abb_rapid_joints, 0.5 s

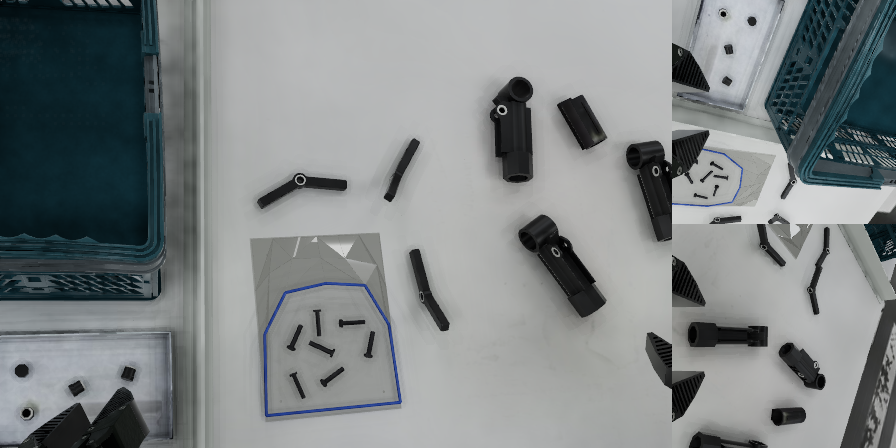R joints 22 -40 -7 -106 -20 22 31, 402 -332 104, 64 42 -64, 55 -83 1, 53. L joints 17 19 17 -127 101 67 55, 340 199 165, 49 -32 -81, 22 -85 47, 31. Camera 295 193 846, 26 -25 -93, -6 -97 24
T_ROB_R: MoveAbsJ [22.4,-39.8,-6.9,-105.7,-19.7,22.2,30.7], vmax, fine, tool0;
T_ROB_R: g_MoveTo 52.7;
T_ROB_L: MoveAbsJ [17.5,18.6,17.1,-127.3,101.2,66.9,54.7], vmax, fine, tool0;
T_ROB_L: g_MoveTo 31.3;

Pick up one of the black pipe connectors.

T_ROB_R: MoveAbsJ [17.6,-38.2,-2.4,-100.1,-17.8,20.0,30.5], vmax, fine, tool0;
T_ROB_R: g_MoveTo 51.6;
T_ROB_L: MoveAbsJ [-10.5,37.4,-15.2,-97.3,138.3,62.0,87.1], vmax, fine, tool0;
T_ROB_L: g_MoveTo 29.8;
